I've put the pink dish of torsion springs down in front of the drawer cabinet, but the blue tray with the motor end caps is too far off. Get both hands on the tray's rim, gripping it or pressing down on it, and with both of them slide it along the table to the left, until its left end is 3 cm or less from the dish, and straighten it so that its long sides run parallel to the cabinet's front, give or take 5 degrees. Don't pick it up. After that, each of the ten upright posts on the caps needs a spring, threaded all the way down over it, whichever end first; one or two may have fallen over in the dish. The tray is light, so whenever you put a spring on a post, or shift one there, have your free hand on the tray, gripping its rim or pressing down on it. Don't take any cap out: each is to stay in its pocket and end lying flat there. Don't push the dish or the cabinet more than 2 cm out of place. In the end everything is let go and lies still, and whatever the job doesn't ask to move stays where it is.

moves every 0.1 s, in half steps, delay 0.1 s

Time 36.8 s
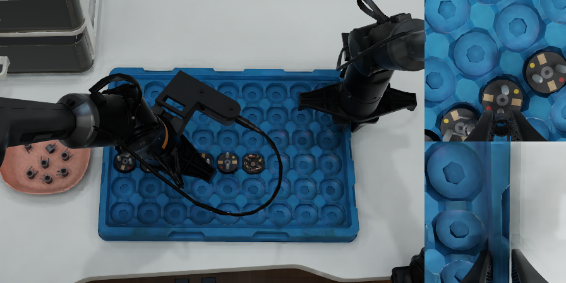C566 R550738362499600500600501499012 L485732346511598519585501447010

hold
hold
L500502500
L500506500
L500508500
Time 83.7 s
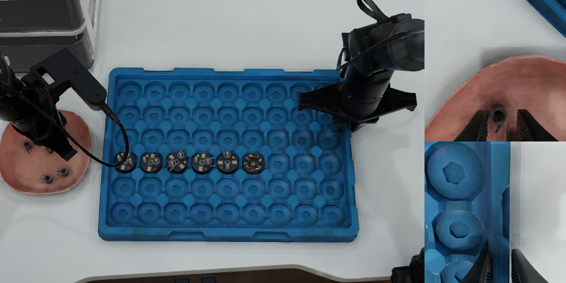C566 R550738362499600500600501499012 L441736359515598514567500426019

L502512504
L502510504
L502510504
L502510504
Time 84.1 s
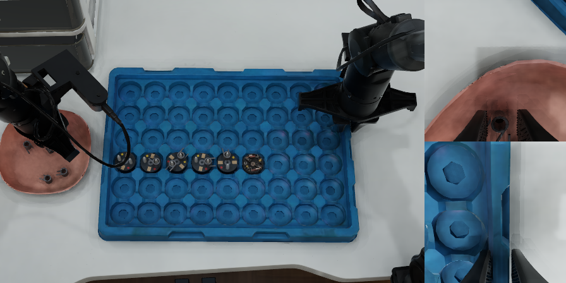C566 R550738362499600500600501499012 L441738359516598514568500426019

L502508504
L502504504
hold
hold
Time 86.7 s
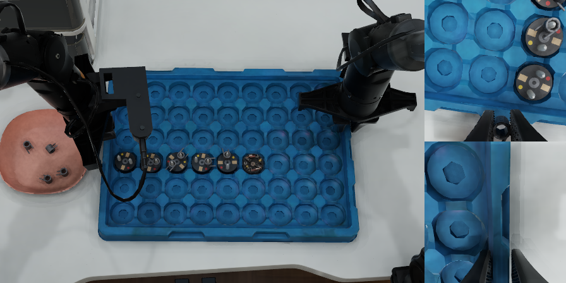C566 R550738362499600500600501499012 L463727354521598504511502401010

L537498488498530500500
L533498490498528500500
L535498490498528500500
L527498492498522500500
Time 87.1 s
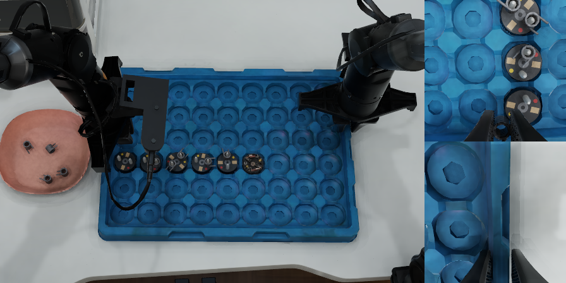C566 R550738362499600500600501499012 L470727352521598500493502400010

L519500489498514500500
L515504489500508500500
L515506489
L515508489
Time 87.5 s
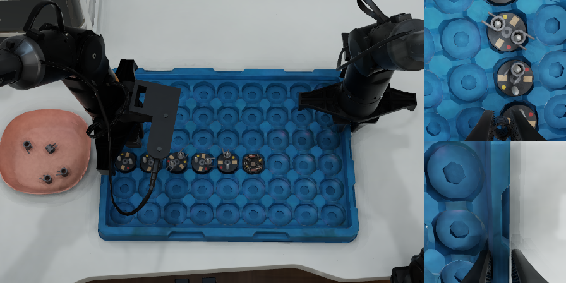C566 R550738362499600500600501499012 L473727351521598498485502401010

L513510487498502500500
L511510489
L507508492
L502504496
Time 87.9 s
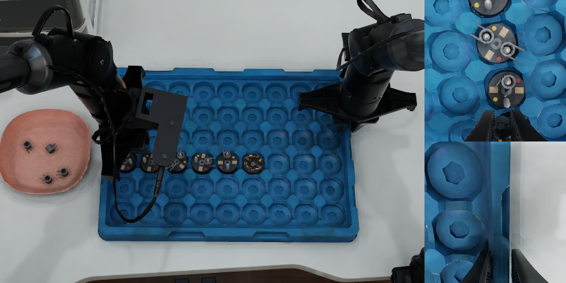C566 R550738362499600500600501499012 L475728349521598497483501402010

hold
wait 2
L502508496
L502514494
L503516492
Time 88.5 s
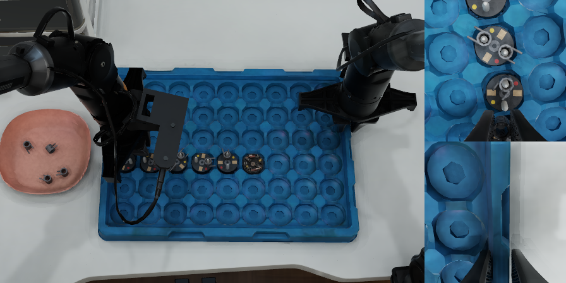C566 R550738362499600500600501499012 L475729348521598497483501401010

L502518494
L502518498
L500512500
L500506500
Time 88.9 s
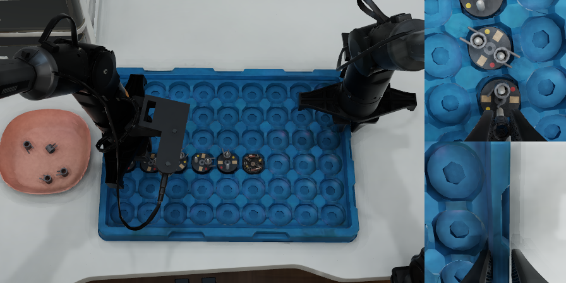C566 R550738362499600500600501499012 L475732347521598497484500401010

hold
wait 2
L500504500
L500508500
L500508500
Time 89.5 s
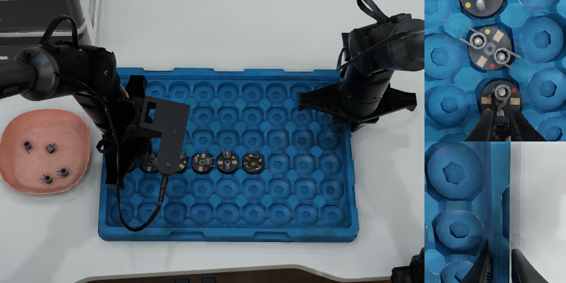C566 R550738362499600500600501499012 L475732347521598497484500401010

L500508498
L500508500
L500508500
L500506500
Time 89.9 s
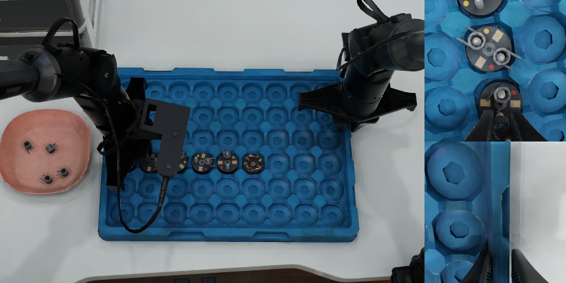C566 R550738362499600500600501499012 L475734347521598497484500401010

hold
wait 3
L500504500
L500508500
L500510500
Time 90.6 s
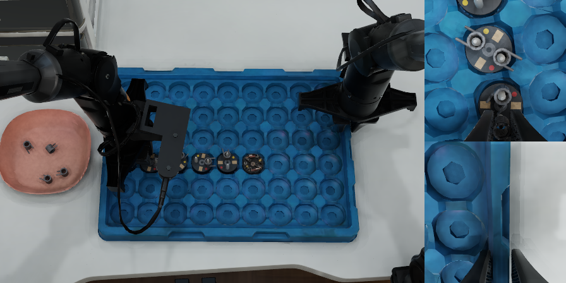C566 R550738362499600500600501499012 L475734347521598497484500401010

L500512500
L500508500500502500509
L500504500500502500509
L500500500500500500507
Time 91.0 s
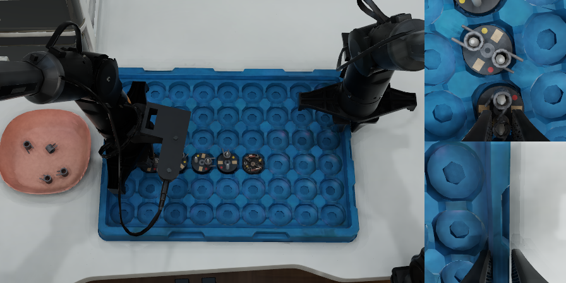C566 R550738362499600500600501499012 L475736347521598497483500401012

L500500502
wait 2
L498484502
L498470502
L476456496502494504500
L454446493501490508500
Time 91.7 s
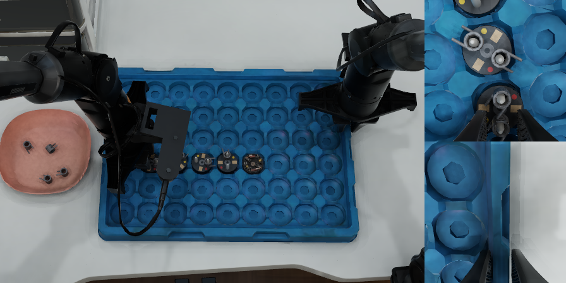C566 R550738362499600500600501499012 L475736347521598497483500401019

L429460487501484514500
L413480482499480516500
L407492480499478518500
L407496480501476518500
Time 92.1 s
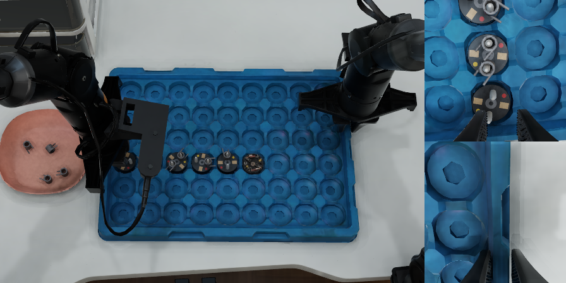C566 R550738362499600500600501499012 L465730345515599499492501400019

L407494484501476518500
L415494486501478516500
L436494494501484512500
L448498494501488510500
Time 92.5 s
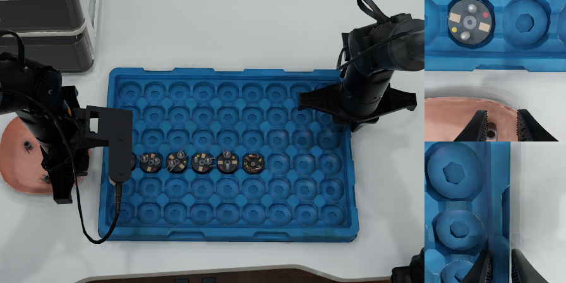C566 R550738362499600500600501499012 L452730342506600500504500400019

L452500495501490508500
L454502495501490508500
L462500497502492506500
L472504502502494504500
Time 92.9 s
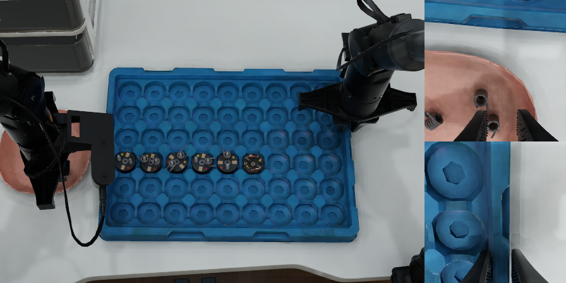C566 R550738362499600500600501499012 L444731340501600499509499400019

L480506505
L483508507
L484512505
L484514505
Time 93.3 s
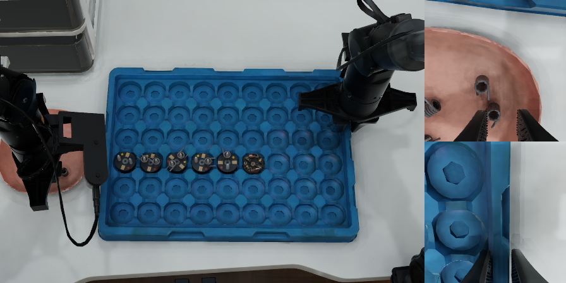C566 R550738362499600500600501499012 L442732340501600499512499401019

L484514503
L488510501
L492506501
L494502500
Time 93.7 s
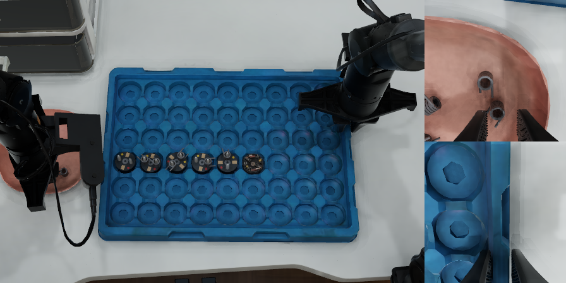C566 R550738362499600500600501499012 L440733341501600500513500401019

L494502500
L494502500
L494502500
L494502500
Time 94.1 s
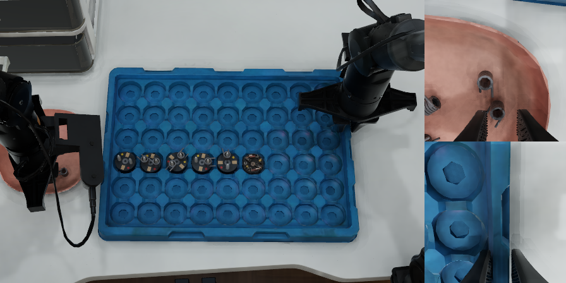C566 R550738362499600500600501499012 L440734341501600500512500401019

hold
hold
hold
hold
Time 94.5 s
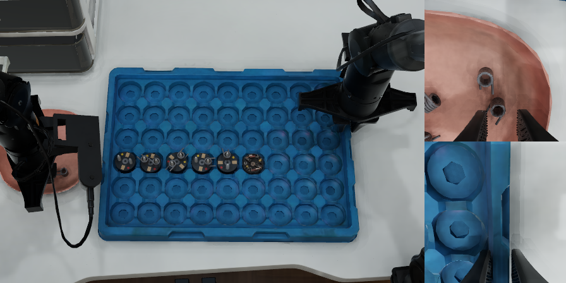C566 R550738362499600500600501499012 L440734341500600500512500401019

hold
L500506502500498500500
L498512502500494500500
L498516502502494500500
L500518502502494500500
L500514502
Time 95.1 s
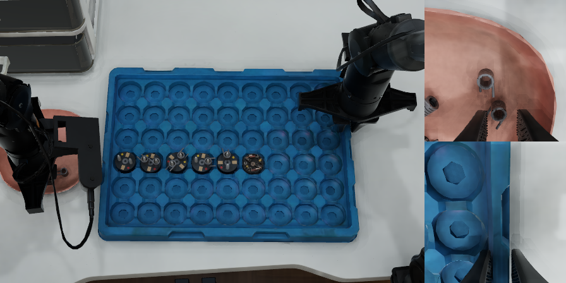C566 R550738362499600500600501499012 L439735341500600500512500401019

L500514502
L500514502
L500510502
L500510502
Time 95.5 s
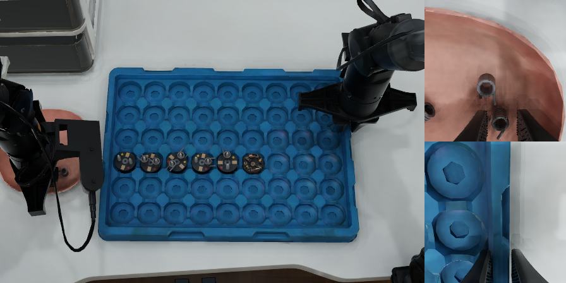C566 R550738362499600500600501499012 L439738341500600500513500401019

L502510500
L500508500
L500504500
hold
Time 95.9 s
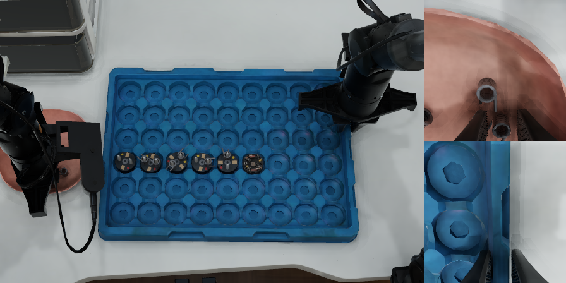C566 R550738362499600500600501499012 L439740341500600501513500401019

hold
hold
L500500500500498500489
L500500500500498500489
L500500500500498500495
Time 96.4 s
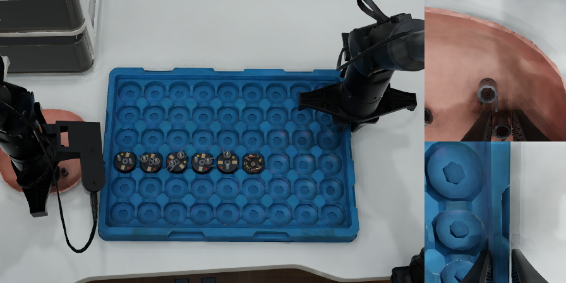C566 R550738362499600500600501499012 L439740341500600501514501401012

hold
hold
hold
L500486500
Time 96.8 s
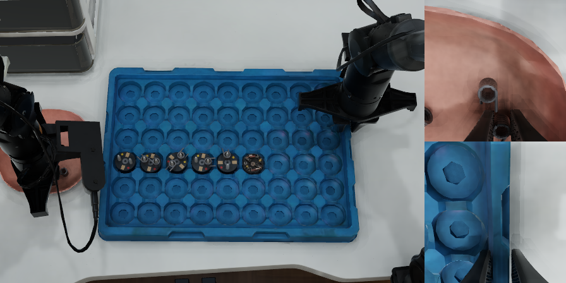C566 R550738362499600500600501499012 L439740341500600501515501401010

L500472500
L508448503
L518430505
L539430515500498500500
L557438518
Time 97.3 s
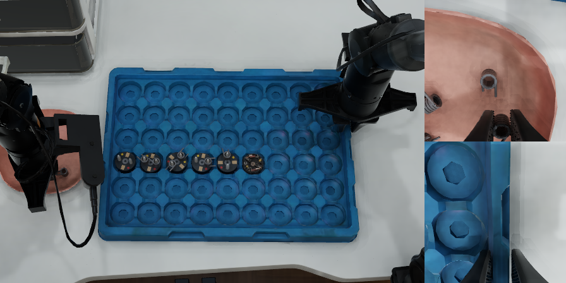C566 R550738362499600500600501499012 L440733341500600501515501401010

L571458523500494498500
L579472523500492498500
L582484526500492498500
L581492522498492498500
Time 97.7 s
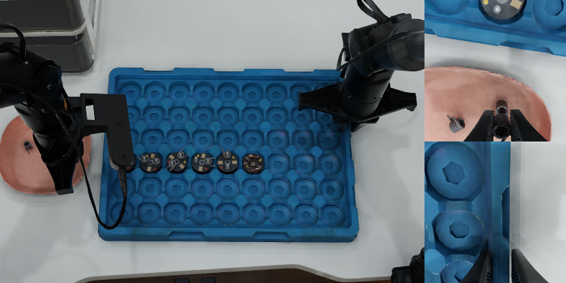C566 R550738362499600500600501499012 L449728345500600502517502401010

L559494514498494498500
L551494512498494498500
L547492509
L547492509498496500500
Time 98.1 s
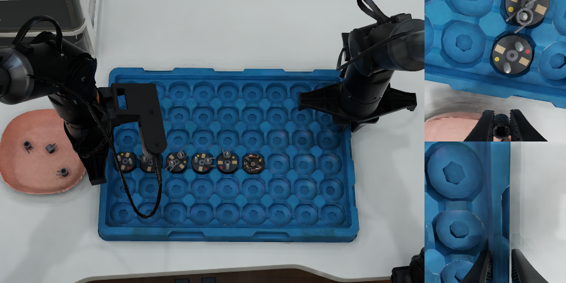C566 R550738362499600500600501499012 L460728349500600502520502402010

L544492507
L530492504
L524496498498498498500
L520498493
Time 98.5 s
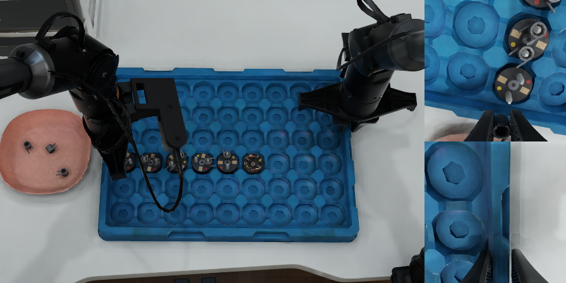C566 R550738362499600500600501499012 L465728350500600502521502402010

L523500492
L525502492
L527502492
L524502494
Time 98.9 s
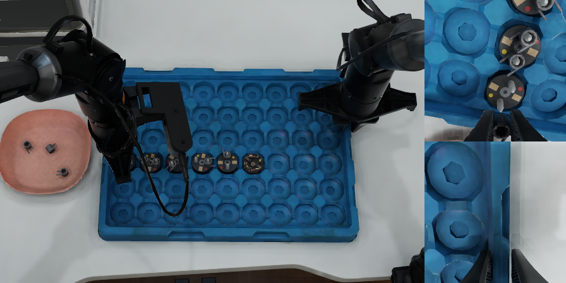C566 R550738362499600500600501499012 L467729349499600501522501402010

L520498497
L518496501
L516494503
L514492505
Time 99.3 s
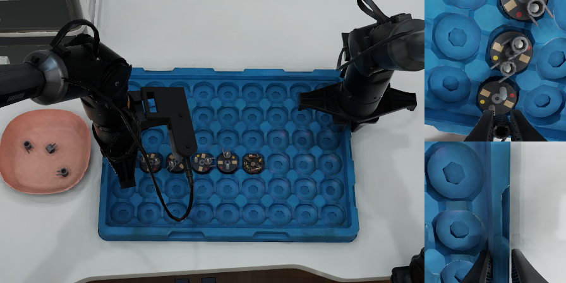C566 R550738362499600500600501499012 L468730347498600500522500402010

L514492505
L514492505
L512494503
L508496501
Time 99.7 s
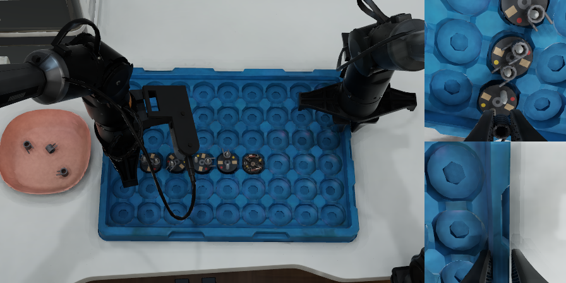C566 R550738362499600500600501499012 L469729348499600500522500402010

L504498500
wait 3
L500504500
L502510498
L502514494
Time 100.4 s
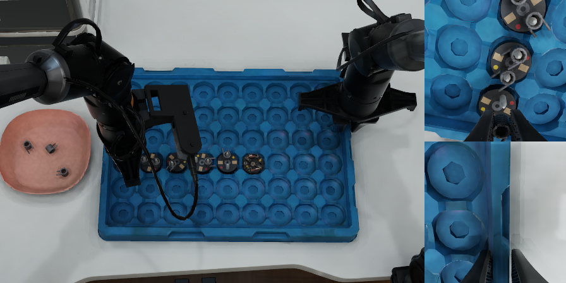C566 R550738362499600500600501499012 L470729348500600501522501402010

L501520492
L497524492
L493522489
L491516489
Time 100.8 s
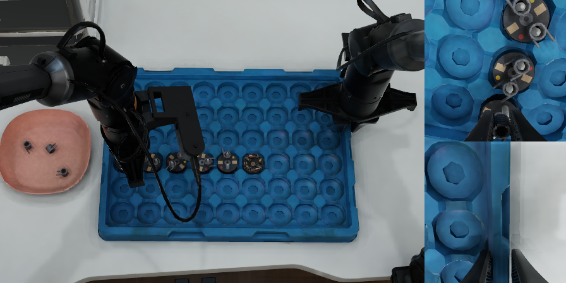C566 R550738362499600500600501499012 L471731348501600502522502402010

L491510491
L493508491
L493508491
L493508491
L493508491
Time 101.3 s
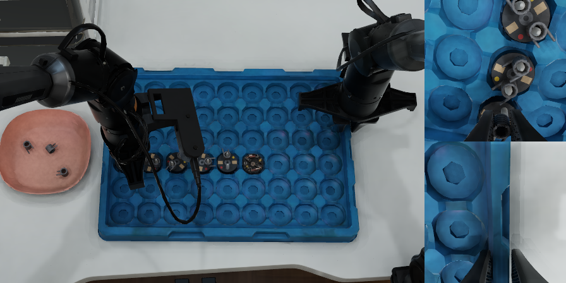C566 R550738362499600500600501499012 L471732348501600502522502402010

L494504494
L496502498
hold
hold
